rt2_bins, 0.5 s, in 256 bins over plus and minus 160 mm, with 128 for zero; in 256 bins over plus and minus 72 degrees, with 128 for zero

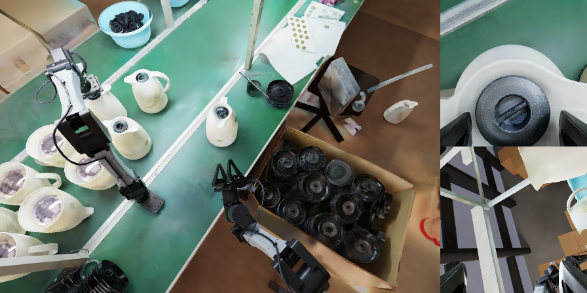R 242 132 207, 73 64 22, -21 53 -82, 68. L 226 788 205, 22 35 -91, 87 -50 2, 66. Camera -5 2 959, 36 22 -90, 53 -85 0

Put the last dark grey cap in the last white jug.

0 128 128 128 128 128 128 76 120 116 179 142 120 128 34
